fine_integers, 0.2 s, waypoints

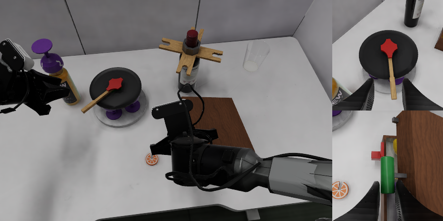R 272 -63 141, 58 -4 -81, 12 -98 13, 15. L 385 210 223, 45 -62 -64, -81 -59 0, 29. Camera 17 1 694, 51 -5 -86, -10 -99 0
27229,-6298,14145,28982,2323,9278,1459,38468,21043,22254,22730,-11481,10556,2891

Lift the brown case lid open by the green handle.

27601,-9831,19016,29060,2291,9319,812,38466,21041,22252,22729,-11477,10554,3018
